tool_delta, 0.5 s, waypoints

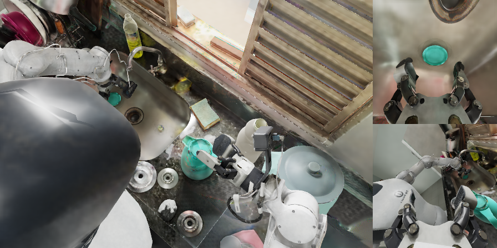R 49 648 226, -77 0 64, 46 70 55, 99. L -328 1133 629, 1 100 0, -38 0 -93, 91. Camera 1179, 0 92 40, 100 0 0

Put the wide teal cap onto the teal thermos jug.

R500500500500500500501 L500501532500500500496
